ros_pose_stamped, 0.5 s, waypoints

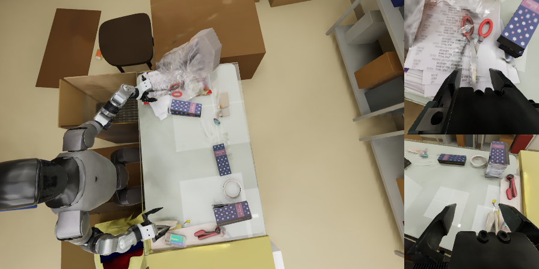R 237 -206 138, 75 23 -62, 27 -96 -2, 81. L 209 407 56, 60 14 -79, 26 -96 3, 51. Camera 428 -10 933, 2 19 -98, 99 -12 0
right_pose: {position: {x: 0.2368, y: -0.2064, z: 0.1379}, orientation: {x: -0.891, y: -0.117, z: -0.432, w: 0.071}}
right_gripper: {position: 0.0814}
left_pose: {position: {x: 0.2093, y: 0.4072, z: 0.0561}, orientation: {x: -0.936, y: -0.130, z: -0.326, w: 0.032}}
left_gripper: {position: 0.0514}

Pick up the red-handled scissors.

left_pose: {position: {x: 0.2132, y: 0.4095, z: 0.0613}, orientation: {x: -0.933, y: -0.127, z: -0.333, w: 0.036}}
left_gripper: {position: 0.0499}
